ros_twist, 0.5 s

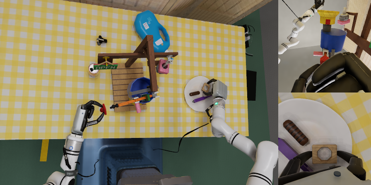R 480 -400 29, 14 23 -96, 88 -48 1, 49, tips -7 66 135, -6 135 142, -14 89 85, -32 88 81, -51 93 79. L 355 198 217, 26 -93 24, 96 27 0, 16, tips 13 76 132, 16 117 138, 20 86 84, 37 87 77, 56 94 73. Camera 347 258 1032, 10 -25 -96, -1 -97 25

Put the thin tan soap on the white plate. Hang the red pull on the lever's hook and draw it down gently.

right_twist: {linear: {x: 0.000, y: -0.001, z: -0.008}, angular: {x: 0.00, y: 0.00, z: 0.00}}
right_gripper: {position: 0.000}
right_thumb: {thumb_x: 0.000, thumb_y: 0.000, thumb_z: 0.000}
right_index: {index_x: 0.000, index_y: 0.000, index_z: 0.000}
right_middle: {middle_x: 0.000, middle_y: 0.000, middle_z: 0.000}
right_ring: {ring_x: 0.000, ring_y: 0.000, ring_z: 0.000}
right_little: {little_x: 0.000, little_y: 0.000, little_z: 0.000}
left_twist: {linear: {x: 0.001, y: -0.007, z: 0.004}, angular: {x: -0.02, y: 0.00, z: 0.01}}
left_gripper: {position: 0.000}
left_thumb: {thumb_x: 0.000, thumb_y: 0.000, thumb_z: 0.000}
left_index: {index_x: 0.000, index_y: 0.000, index_z: 0.000}
left_middle: {middle_x: 0.000, middle_y: 0.000, middle_z: 0.000}
left_ring: {ring_x: 0.000, ring_y: 0.000, ring_z: 0.000}
left_little: {little_x: 0.000, little_y: 0.000, little_z: 0.000}
